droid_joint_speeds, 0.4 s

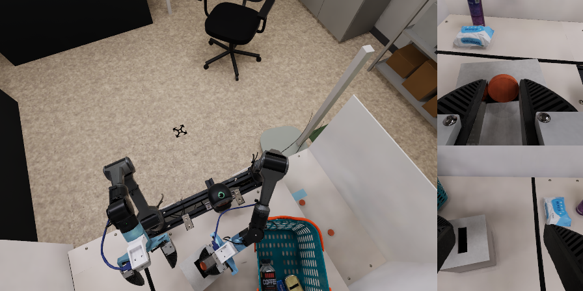R joints 1 41 -68 1 70 0, 210 -274 491, 78 4 -62, 4 -100 -1, 93. L joints -41 99 -63 -88 38 109, 259 -134 336, 9 -90 -43, -99 -11 0, 31. Camera 247 -72 1352, -38 18 -91, 43 90 0

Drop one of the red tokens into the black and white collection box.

[0.00, 0.00, 0.00, 0.00, 0.00, 0.00, 0.00, -0.04, 0.07, -0.03, -0.07, -0.04, 0.06, 0.73]
